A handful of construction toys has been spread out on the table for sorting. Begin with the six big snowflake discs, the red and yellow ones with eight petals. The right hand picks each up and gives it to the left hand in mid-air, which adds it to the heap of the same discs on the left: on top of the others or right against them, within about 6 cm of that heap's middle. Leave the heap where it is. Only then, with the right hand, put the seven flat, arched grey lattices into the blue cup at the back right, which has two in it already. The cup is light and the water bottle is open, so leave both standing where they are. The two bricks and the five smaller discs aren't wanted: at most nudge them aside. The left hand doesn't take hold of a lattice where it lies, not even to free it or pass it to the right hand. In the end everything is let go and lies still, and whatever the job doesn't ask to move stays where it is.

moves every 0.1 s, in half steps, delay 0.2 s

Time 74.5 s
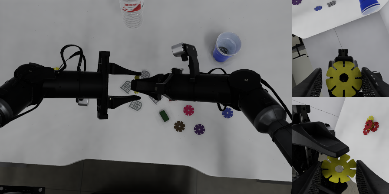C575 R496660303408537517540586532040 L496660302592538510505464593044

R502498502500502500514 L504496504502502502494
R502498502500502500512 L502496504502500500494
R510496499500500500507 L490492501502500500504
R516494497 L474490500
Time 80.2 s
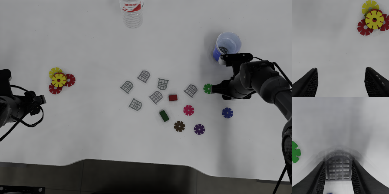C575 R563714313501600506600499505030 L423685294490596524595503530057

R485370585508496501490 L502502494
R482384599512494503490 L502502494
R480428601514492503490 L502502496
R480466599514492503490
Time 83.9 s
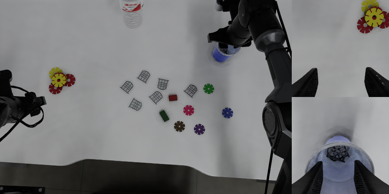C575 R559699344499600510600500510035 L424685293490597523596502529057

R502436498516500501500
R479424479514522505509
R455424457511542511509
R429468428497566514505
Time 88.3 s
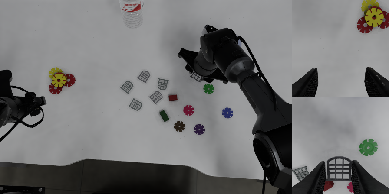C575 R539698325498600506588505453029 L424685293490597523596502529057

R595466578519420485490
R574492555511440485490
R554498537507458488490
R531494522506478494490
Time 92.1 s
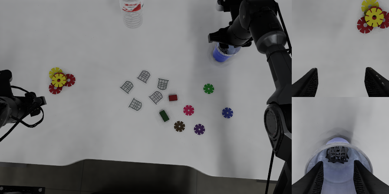C575 R559698345499599513600499510034 L424685293490597523596502529057

R436426464508512507511
R394466445499518510505
R364504435489520511500
R355540429481522509500
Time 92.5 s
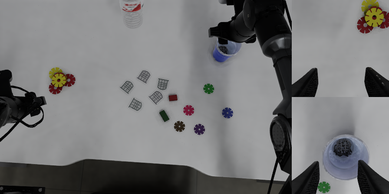C575 R554686343498598520600501505044 L424685293490597523596502529057

R359558429478522505500
R367570424476524504500
R370582416474524500500
R395588423476522498500
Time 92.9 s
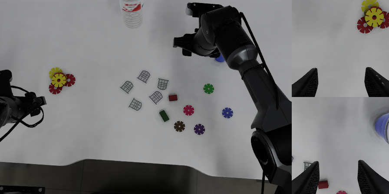C575 R531689333496599515600505494044 L424685293490597523596502529057

R415592431478518495500
R451578455484512495500
R478564475490508497500
R493540486494504498500
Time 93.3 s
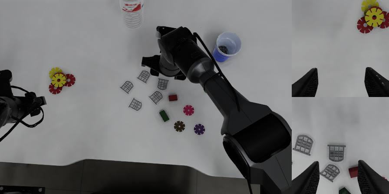C575 R514702322499600504599502484044 L424685293490597523596502529057

R495524490
R497514490
R497512490
R497512490
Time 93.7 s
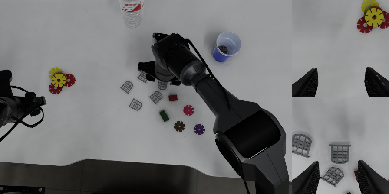C575 R513707321500600502598501482044 L424685293490597523596502529057

R499512490
R499510490
R500508494
R498504496
hold
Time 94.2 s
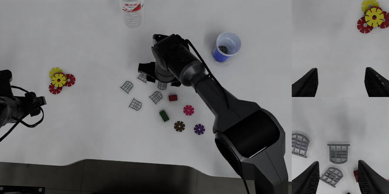C575 R513708320500600501598500481044 L424685293490597523596502529057

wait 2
R498516500
R498534500
R498546500
R498550500
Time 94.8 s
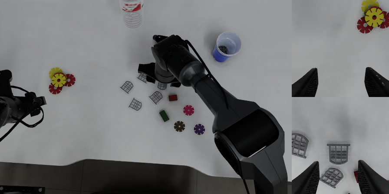C575 R513709320500600501598500481044 L424685293490597523596502529057

R498538500
R498526502
R498514502500500500493
R498508502500500500493
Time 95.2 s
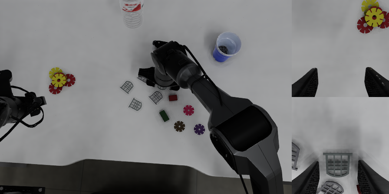C575 R513717320501600500598499481044 L424685293490597523596502529057

R498508502500500500479
R496508502500500500482
R496508502500500500491
R498508502500500500492
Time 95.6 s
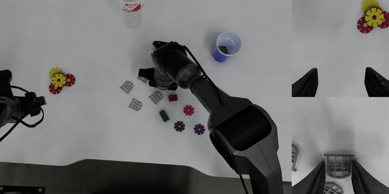C575 R513717320501600500598499481030 L424685293490597523596502529057

R498492500500500500492
R498478500
R508442507502498502490
R519406515
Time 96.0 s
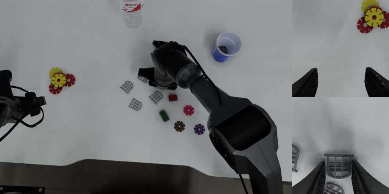C575 R513717320500600501598500481030 L424685293490597523596502529057

R554382537508490503490
R590372558514484503490
R623384568518480503490
R637394567520478501490
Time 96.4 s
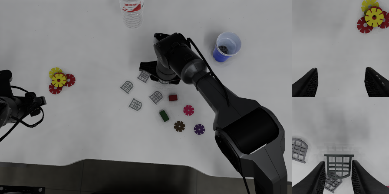C575 R516707323499600502599502484030 L424685293490597523596502529057

R646412563520474497490
R650422559520474495490
R644444551517474491490
R633462544513476489490
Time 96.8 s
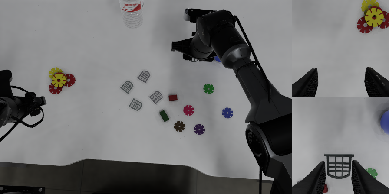C575 R537694335496599512600504495030 L424685293490597523596502529057

R598472530509482491490
R572476524508486494490
R541482513506492496490
R522484507504494496490
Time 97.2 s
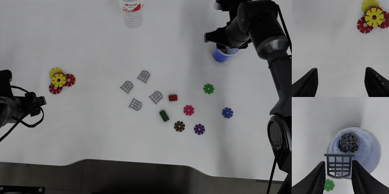C575 R556691342497599516600502506030 L424685293490597523596502529057

R512484503
R510482503
R510482503
R510482503
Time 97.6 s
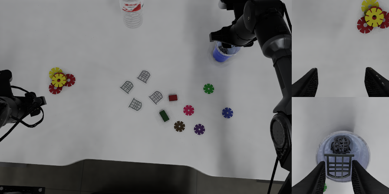C575 R558691343498599517600501508030 L424685293490597523596502529057

R510484501
R510486499
R506488500
R504490500
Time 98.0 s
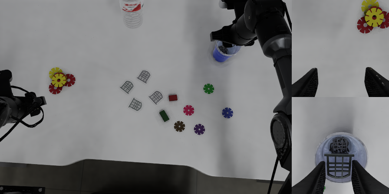C575 R559690343498598517600500509030 L424685293490597523596502529057

R502494498
hold
hold
hold
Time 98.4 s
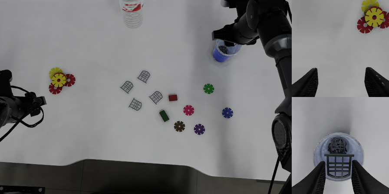C575 R559689343499598518600500509030 L424685293490597523596502529057

hold
R500506500
R500512500496502500490
R500530502492502501490
R498546504486502499490
R498562502484502499490
R498566500482500499490
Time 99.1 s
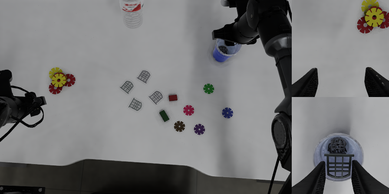C575 R559690344499599517600500509030 L424685293490597523596502529057

R500552498486500499490
R500540500490502501490
R500524500494502500514
R500516500496500500506
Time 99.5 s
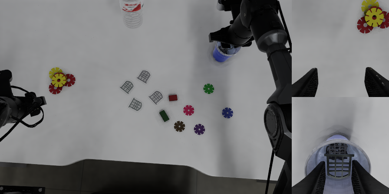C575 R559698344500600510600500509030 L424685293490597523596502529057

R498512498
R498512498
R498498498502500500500
R498486498506500502500
